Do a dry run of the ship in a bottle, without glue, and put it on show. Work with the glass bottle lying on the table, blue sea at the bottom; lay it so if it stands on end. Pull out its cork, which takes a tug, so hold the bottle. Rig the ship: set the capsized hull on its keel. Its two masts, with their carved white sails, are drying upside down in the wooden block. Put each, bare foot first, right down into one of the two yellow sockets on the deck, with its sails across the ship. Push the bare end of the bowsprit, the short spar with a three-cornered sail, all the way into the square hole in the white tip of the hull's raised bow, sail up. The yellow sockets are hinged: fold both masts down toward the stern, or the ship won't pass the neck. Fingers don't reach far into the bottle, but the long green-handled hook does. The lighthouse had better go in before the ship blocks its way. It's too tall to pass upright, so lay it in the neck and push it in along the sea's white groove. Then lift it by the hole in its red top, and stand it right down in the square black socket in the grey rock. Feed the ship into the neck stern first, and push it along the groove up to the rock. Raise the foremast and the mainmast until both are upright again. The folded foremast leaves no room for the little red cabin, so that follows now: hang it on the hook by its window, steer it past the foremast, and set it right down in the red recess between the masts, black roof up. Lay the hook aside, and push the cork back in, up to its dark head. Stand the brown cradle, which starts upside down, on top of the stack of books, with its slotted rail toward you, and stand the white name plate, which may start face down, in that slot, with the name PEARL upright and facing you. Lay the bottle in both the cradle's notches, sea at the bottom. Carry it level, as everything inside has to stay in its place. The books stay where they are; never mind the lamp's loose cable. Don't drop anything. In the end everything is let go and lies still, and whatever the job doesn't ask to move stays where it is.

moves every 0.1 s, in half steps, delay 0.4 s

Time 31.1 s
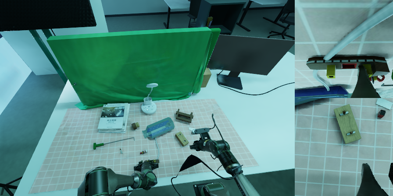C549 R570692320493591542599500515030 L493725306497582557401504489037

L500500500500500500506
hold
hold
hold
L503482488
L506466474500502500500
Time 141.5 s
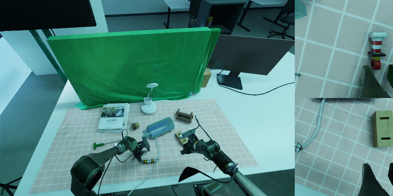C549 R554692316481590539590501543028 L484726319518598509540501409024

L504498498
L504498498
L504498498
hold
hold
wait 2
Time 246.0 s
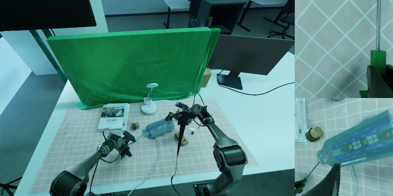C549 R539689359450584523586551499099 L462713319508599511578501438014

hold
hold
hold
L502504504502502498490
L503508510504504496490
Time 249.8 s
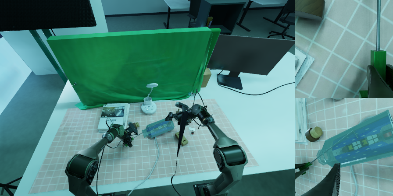C549 R539689359450584523586551499099 L466717338517598514560501420014

L494500503500510504490
L493500507500514502490
L491502511500514502490
L491502513500514502490
L491502515500514500490
L491502515500514500490
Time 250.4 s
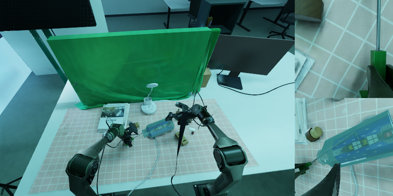C549 R539689359450584523586551499099 L466717338517598513557501418014

L491500515500514498490
L491500515502514498490
L492500517502514498490
L493500513507510493490
L491500509509504489490
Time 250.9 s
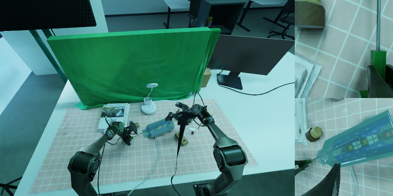C549 R539689359450584523586551499099 L465717341518598511548501412014

L488502501509500487490
L484504495509496487490
L485504491509494489490
L485504489509492489490
L485504487507492491490
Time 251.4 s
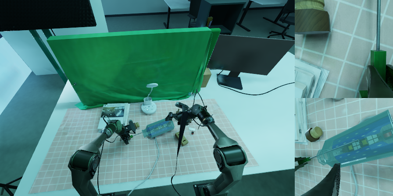C549 R539689359450584523586551499099 L463718343523597511542500409014

L483504486507494493490
L483504486507494495490
L483504486507494495490
L481504484504494496490
L479504484502494498490
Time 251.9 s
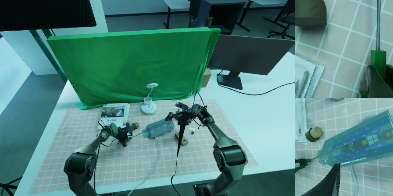C549 R539689359450584523586551499099 L461720340531594515544499410014

L483502488502494500490
L489500493
L502496502500496502490
L511494507498494504490
L519490512497492506490
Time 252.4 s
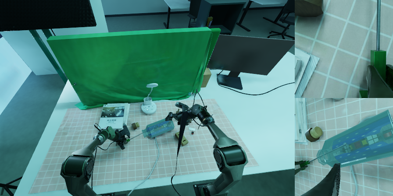C549 R539689359450584523586551499099 L458721337533593516546499411014

L525492516497494508490
L527496515495494506490
L529498513495494506490
L531498511495494506490
L531496509497494506490
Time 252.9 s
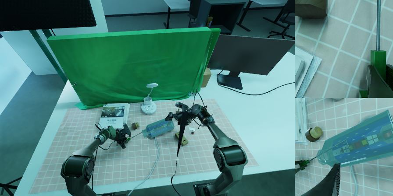C549 R539689359450584523586551499099 L460720339531593518549500413014

L531496509497494506490
L529498511497494506490
L520500506498494504490
L518498506498496504490
L516498505495496506490
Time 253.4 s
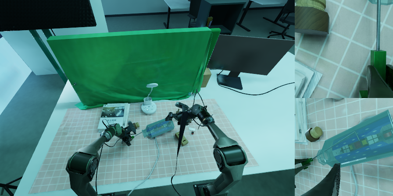C549 R539689359450584523586551499099 L467719342528594517552500415014

L516498505497496506490
L514498503495498508490
L512498503495498510490
L510498503495498510490
L508498505495500512490
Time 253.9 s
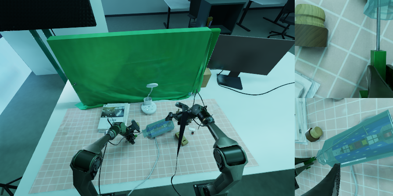C549 R539689359450584523586551499099 L472718344526595516555499416014

L507496507497502512490
L503496506499502510490
hold
hold
hold
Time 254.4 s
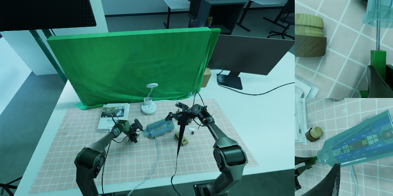C549 R539689359450584523586551499099 L475718345521597513555500416014

hold
hold
hold
hold
hold
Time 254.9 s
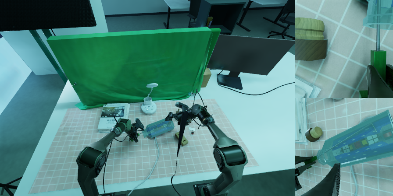C549 R539689359450584523586551499099 L475717346518598512554501416014

L498500502500504500490
L496500504500510500490
L493500505500514500490
L491500507500516498490
L495500510500514498490
L497500512500514496490
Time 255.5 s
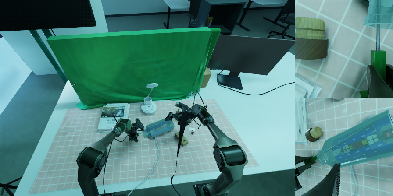C549 R539689359450584523586551499099 L475717346517598513554501416014

L495498510503510492490
L495498508507506487490
L490500501507502485490
L486500497507500485490
L482498494507498487490
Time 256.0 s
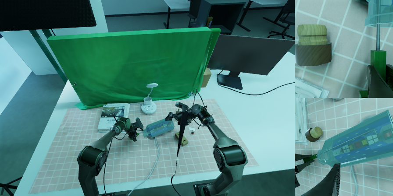C549 R539689359450584523586551499099 L474717348518598512545502411014

L482496494507496487490
L483498492507496489490
L483498492507496491490
L481498492507496493490
L481498492507496495490
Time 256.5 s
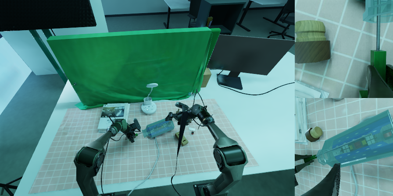C549 R539689359450584523586551499099 L472718346526596512543500410014

L481500490505494494490
L479500490502494496490
L485498493502496496490
L490498497
L500496502502494500490
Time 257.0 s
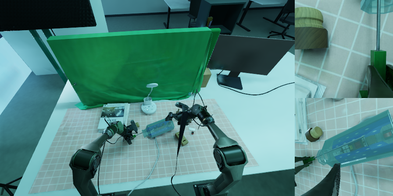C549 R539689359450584523586551499099 L469719344530594514544500410014

L506496503500492504490
L508494505498490504490
L509492509499490506490
L508494503499488506490
L506498497497488506490
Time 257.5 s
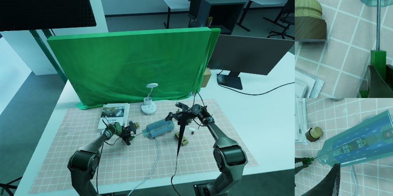C549 R539689359450584523586551499099 L467719343530594514546499411014

L503498490495486506490
L503498490495488506490
L505496488495490506490
L507492491497494506490
L505492494
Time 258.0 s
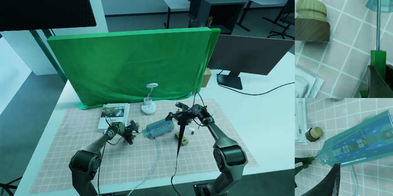C549 R539689359450584523586551499099 L469718344525595516552501415014

L502492498
L500492500
L500492502
L500492502
L500492502
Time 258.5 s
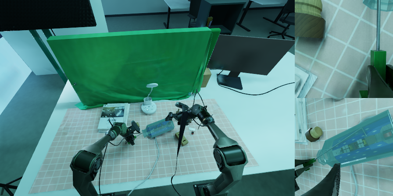C549 R539689359450584523586551499099 L470719342520597514556500417014

L500494502
hold
hold
hold
hold
R518512502505486492495 L491500493500496500490
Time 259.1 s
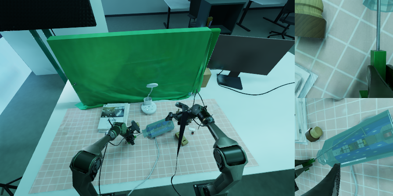C549 R539689359450584523586551499099 L470718342520597515556501417014

R534524503512474483495 L479500486500492502490
R548532504516464477491 L472502475500490502490
R556538505516462475493 L469508469498490504490
R556538503514460475491 L469508471498490502490
R556540499514460475494 L468508473498490502490
R556540497512458475491 L470506473498490502490
R556540497512456475494 L472506473500490502490
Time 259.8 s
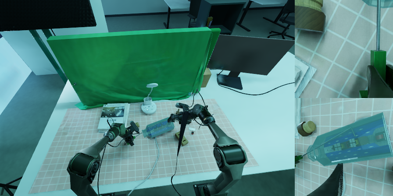C549 R543692360453586522588545514090 L468717339520597515558501419014

R557540495510456477491 L476506472500488502490
R555540493510456477494 L481506468500488502490
R555538491508456479491 L481506466498486504490
R555538489508456479494 L481506466498486504490
R555536489508456479491 L485504463496486504490
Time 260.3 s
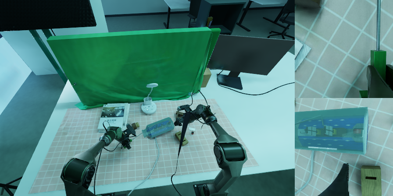C549 R554699360461590519586528543077 L463716333517597515563500422014

R555536487506454478494 L488500461493486505490
R555536487506454480491 L490498461493488505490
R555536487504454480494 L490498459491488507490
R556536485504454482491 L485498463491494507490
R556534485502454482494 L481500468491502507490
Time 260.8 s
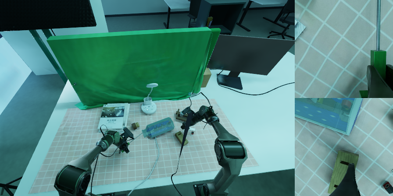C549 R565705358468594515571513569063 L460715327514598515570501428013

R554534483501452484491 L473502485494512503490
R554534481499452484494 L470506499496522504490
R552532479499452486491 L465508509498526502490
R552532477497452486494 L469506513498524500490
R536524481497468490500 L470510519498524498490
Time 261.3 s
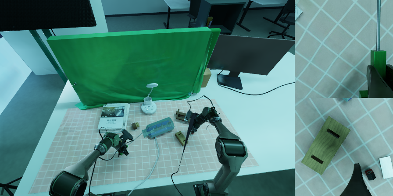C549 R576711356475596510547503588049 L458713322510599513572502431013

R519516486497482494500 L472514520498524498490
R507510491498494498500 L474518522498524496490
R505508492 L474520522499524494490
R505508492 L474522522499526494490
R505506494 L474524520499526494490
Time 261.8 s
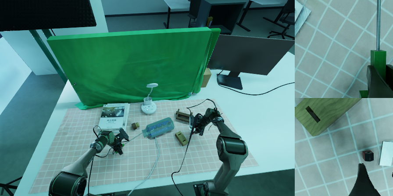C549 R586715354481598505520499598039 L451712325511599513562504421014

R504504496 L474524520499526494490
L474524522499524492490
L470520515499518492490
L465518509499514494490
L462516495496508496490
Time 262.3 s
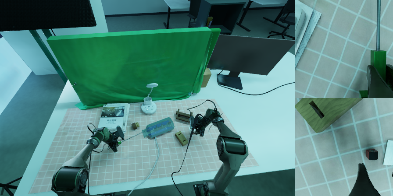C549 R586716353481598503518500598039 L445714330516598513549503413014

L459514484496504496490
L460512478496502496490
L460512474495502493490
L463512468495502493490
L463510468495502493490
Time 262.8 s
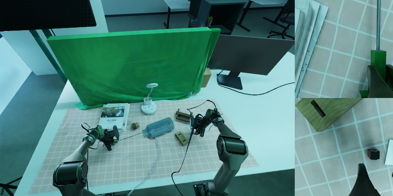C549 R587716353481598503518501598039 L437716333519597512540504408014

L465510471496500496490
L465510471
L475510468496492496490
L485508463496488496490
L509508449496480496490
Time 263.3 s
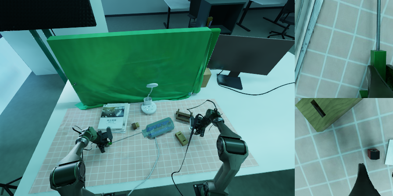C549 R587716353481598503518501598039 L428716331521597512540503408014

L528508438498474496490
L538508431498470496490
L542508432498470496490
L542508432498472496490
L542510432498472496490
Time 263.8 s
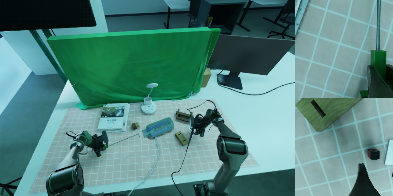C549 R587716353481598503518501598039 L424716323521597513546502411014

L541510429496472496490
L541508429496472496490
L541508427496472498490
L539508427496472498490
L535510427496470500490
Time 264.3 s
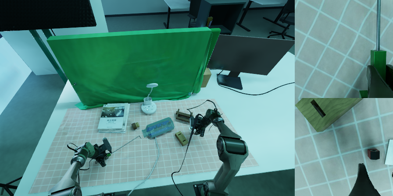C549 R587716353481598503518501598039 L432716309519597516561501421014

L530510430496470500490
L521512448494476499490
L518512455494482499490
L516510459494488499490
L516510459496490500490
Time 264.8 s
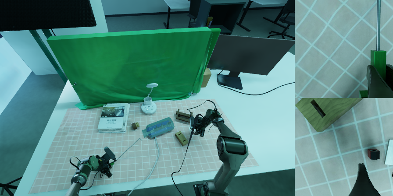C549 R587716353481598503518501598039 L440715296517597519575500434014

L514510461496492500490
L509510469496494502490
L509510473496498502490
L508510477496504502490
L508510477498508502490
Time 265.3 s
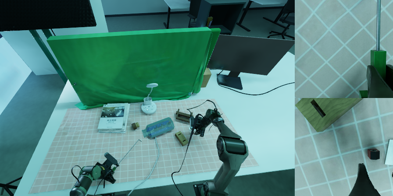C549 R587716353481598503518501598039 L444715288515597522582500442014

L508510477498510502490
L506510478498508502490
L501510484
L499512488
L497512490
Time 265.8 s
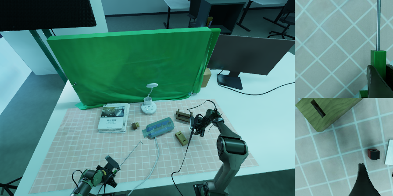C549 R587716353481598503518501598039 L446715285515596523581501441014

L497512492
L497510492
L499508494
L498506498
L498504498
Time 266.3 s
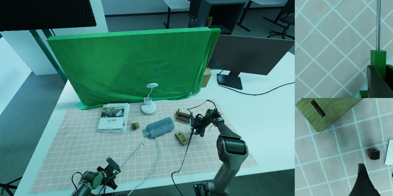C549 R587716353481598503518501598039 L447715283515596523579502439014

hold
hold
hold
hold
R491516505500492500500
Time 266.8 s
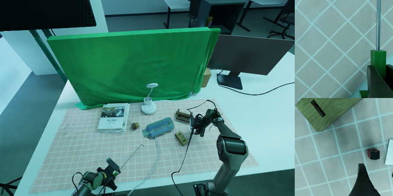C549 R587716353481598503518501598039 L447716282515596522579501439014

R485532509500484500500
R485542509500486500500
R486546505500490500500
R486544503500496500495
R484544503500498502495
R486530503498498502492
R488518503498500502492
R488510501500500502494
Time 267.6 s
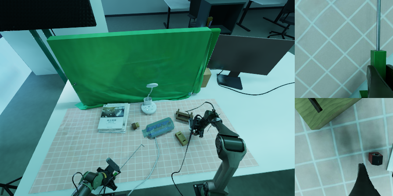C549 R586722353482598502512500599038 L447716282515597521579501439014

R488506501
R488506501
R488504501
R490504501
R494502501498500502495
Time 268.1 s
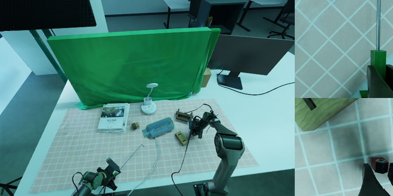C549 R586726354483598503512500599027 L447716282515597521579501439014

R496502500498500502495
hold
R500498504
R502498504
R502498504
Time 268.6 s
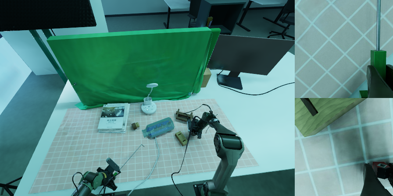C549 R585726354482598502511500599024 L447716282515597521579501439014

R502498502500500500495
R500500500500500500495
R500500498500500500492
R500500498500500500492
R500500498500500500493
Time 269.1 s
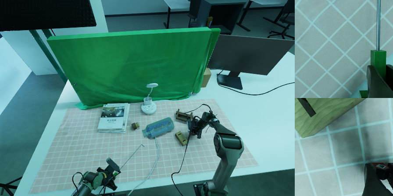C549 R585726354481598502512500599021 L447716282515597521579501439014

R500500498500500500494
R500500498500500500495
R500500498500500500506
hold
hold
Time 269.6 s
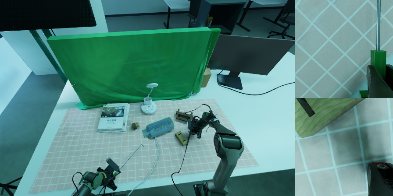C549 R585726354481598503512500599015 L447716282515597521579501439014

R500476498
R500452498
R472444499498506498500
R445444503498512496500
R437458504496514496500
R430466500497514494500
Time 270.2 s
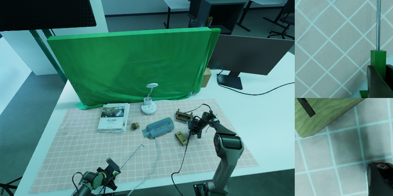C549 R585725354481598502511500599015 L447716282515597521579501439014

R428470497497516494500
R424472497499516494500
R422472493499516494500
R421470489501518494500
R423470487500518496500
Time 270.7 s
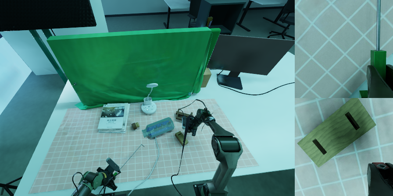C549 R573717354482598502518501598015 L447716282515597521579501439014

R423472483502518496500
R424476479502518496500
R424478477502518496500
R424482475504518496500
R424484475504518498500
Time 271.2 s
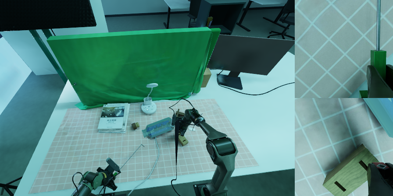C549 R555714352485599502529502596015 L447716282515597521579501439014

R424486477506518499500
R424492473504518498500
R424496475506518499500
R424496477508518501500
R424502475508518501500
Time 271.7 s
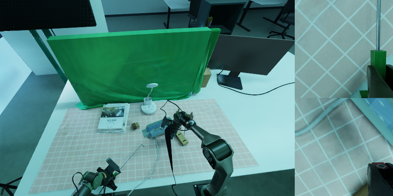C549 R538711345487599503539502592015 L447716282515597521579501439014

R425506469508518503500
R427510467506518503500
R431512462506518503500
R434514456504516502500
R436514454504516502500
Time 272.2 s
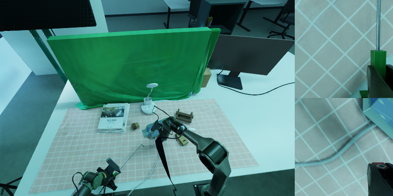C549 R522712337488599505550501587015 L447716282515597521579501439014

R442514457504514504500
R451512461504512504500
R463510470504510502500
R470508477504508502500
R475506484504506502500
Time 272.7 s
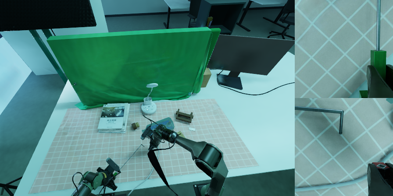C549 R507714327487599508559501581015 L447716282515597521579501439014

R479506488504506502500
R486504495
R488504505
R487502511
R483500514
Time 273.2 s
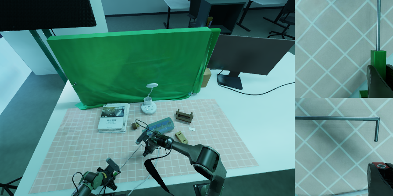C549 R500716320485598509563502577015 L447716282515597521579501439014

R480496516
R482496516
R489496511
R495498508
R497498506
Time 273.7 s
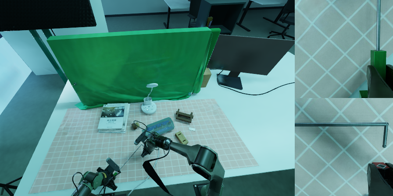C549 R497717320485598510565502576015 L447716282515597521579501439014

R499498506
R499496506
R499496506
R500498504
hold
hold
